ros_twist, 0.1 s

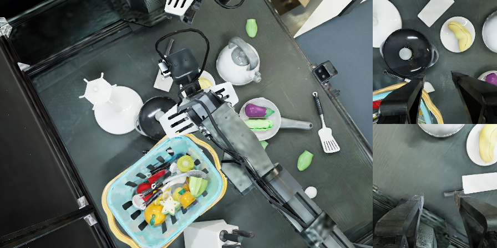R -46 -282 141, -12 18 -98, 81 59 1, 41. L 85 -75 170, -1 -38 -93, -100 3 0, 37. Camera 162 39 759, -9 -15 -99, -86 50 0

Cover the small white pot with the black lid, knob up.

right_twist: {linear: {x: 0.000, y: 0.000, z: 0.000}, angular: {x: 0.00, y: 0.00, z: 0.00}}
right_gripper: {position: 0.040}
left_twist: {linear: {x: -0.001, y: 0.008, z: 0.001}, angular: {x: 0.00, y: 0.00, z: 0.00}}
left_gripper: {position: 0.038}
